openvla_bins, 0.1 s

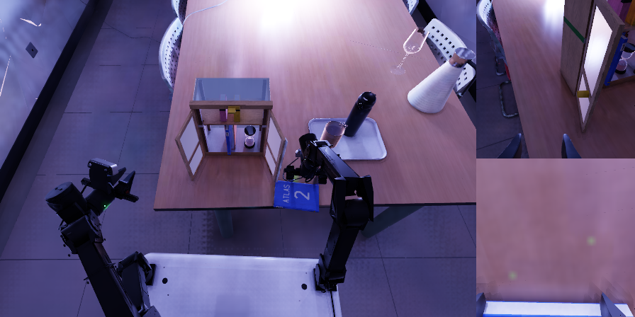R 259 92 1036, 2 49 87, 99 10 -8, 79. L -323 42 759, 33 -59 74, 94 29 -18, 27. Camera 962, -2 -51 -86

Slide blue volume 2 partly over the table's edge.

127 130 127 128 127 127 234 128 128 128 128 128 128 83
